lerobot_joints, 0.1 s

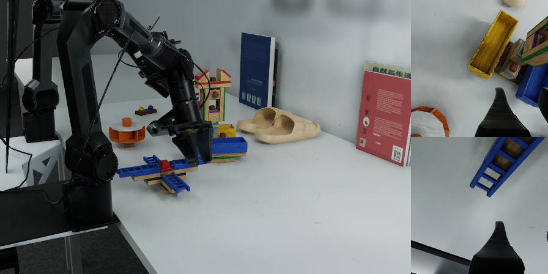R joints 22 87 -49 -26 67 -84, 238 -303 90, 8 -45 -89, 87 47 -16, 47. L joints -60 100 -84 35 60 -89, 297 -6 176, 58 -4 -81, 18 -97 19, 40. Camera -200 -1169 451, 44 84 -30, 89 -46 1
{"right_j1.pos": 22.3, "right_j2.pos": 87.2, "right_j3.pos": -48.9, "right_j4.pos": -26.2, "right_j5.pos": 67.4, "right_j6.pos": -84.3, "right_grip.pos": 47, "left_j1.pos": -60.4, "left_j2.pos": 100.3, "left_j3.pos": -83.6, "left_j4.pos": 35.5, "left_j5.pos": 60.4, "left_j6.pos": -89.4, "left_grip.pos": 40}

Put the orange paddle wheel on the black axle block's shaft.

{"right_j1.pos": 30.4, "right_j2.pos": 90.3, "right_j3.pos": -50.3, "right_j4.pos": -36.1, "right_j5.pos": 67.6, "right_j6.pos": -78.4, "right_grip.pos": 48, "left_j1.pos": -56.6, "left_j2.pos": 96.7, "left_j3.pos": -83.4, "left_j4.pos": 25.4, "left_j5.pos": 63.8, "left_j6.pos": -90.8, "left_grip.pos": 40}
